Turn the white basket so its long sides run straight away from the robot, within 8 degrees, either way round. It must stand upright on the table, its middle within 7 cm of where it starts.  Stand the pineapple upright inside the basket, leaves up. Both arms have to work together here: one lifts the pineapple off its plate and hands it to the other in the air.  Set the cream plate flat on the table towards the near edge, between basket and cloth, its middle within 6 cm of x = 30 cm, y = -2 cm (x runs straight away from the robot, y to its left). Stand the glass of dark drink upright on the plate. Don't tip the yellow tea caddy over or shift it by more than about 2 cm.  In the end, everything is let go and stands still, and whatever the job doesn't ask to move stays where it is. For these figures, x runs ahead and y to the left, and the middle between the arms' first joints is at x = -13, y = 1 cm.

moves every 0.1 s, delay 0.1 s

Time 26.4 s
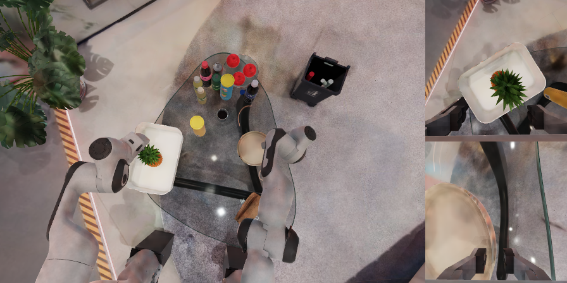C580 R575804295467594494593534516022e546710198 L412735272500600500565500576078e409644159

L498495496
L497494496
L496492495
L496493496
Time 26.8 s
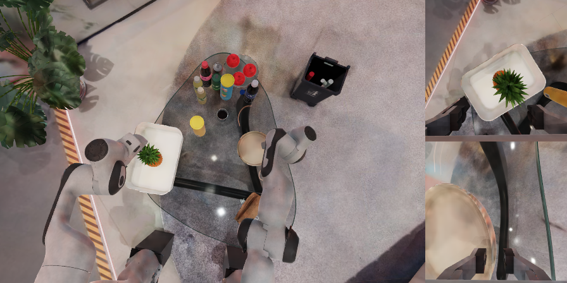C580 R575804296467594494593534516022e546710198 L410733271500600500565500576078e409644157

L497495496
L498495496
L498495496
L499497497
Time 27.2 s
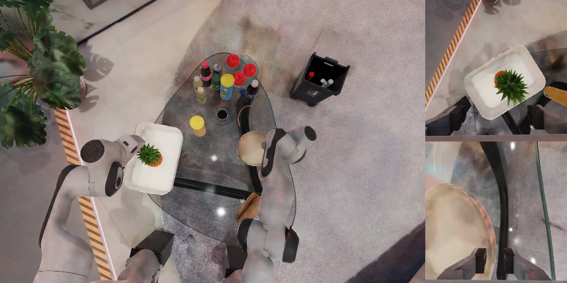C580 R575804296467594494593534516022e546710198 L410730270500600500565500576078e409643155

L499500498
hold
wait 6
R500500500500500500478
R500500500500500500478
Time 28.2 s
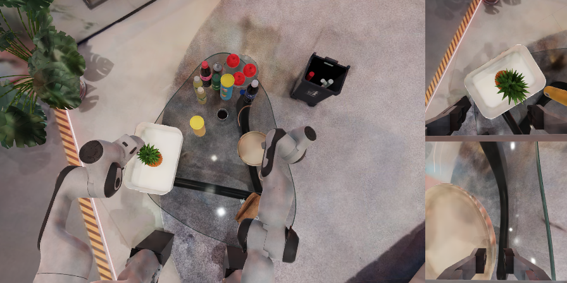C580 R575804296467594494593534516008e546710198 L409731269500600500565500576078e409643155

R500500500500500500491
R500500500499500500495
R500500500499500500495
R500500500500500500495
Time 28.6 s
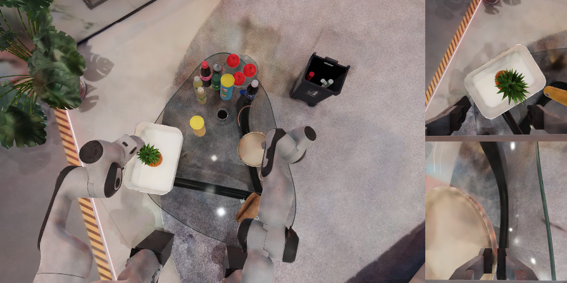C580 R575804296467594494593534516006e546710198 L409731269500600500565500576078e409643155

R499493498
R498487497500499500495
R491481493500497501495
R487480490499495500495
